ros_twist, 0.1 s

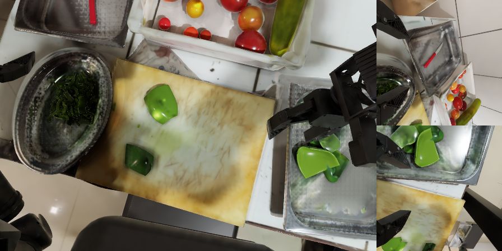R 330 -174 85, -33 27 -90, -22 91 36, 94. L 374 444 134, 76 -30 -58, -37 -93 1, 103. Camera 168 5 770, 19 5 -98, 27 -96 0

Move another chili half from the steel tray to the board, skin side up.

right_twist: {linear: {x: 0.035, y: -0.047, z: -0.008}, angular: {x: -0.12, y: -0.02, z: -0.01}}
right_gripper: {position: 0.094}
left_twist: {linear: {x: 0.000, y: 0.000, z: 0.000}, angular: {x: 0.00, y: 0.00, z: 0.00}}
left_gripper: {position: 0.103}
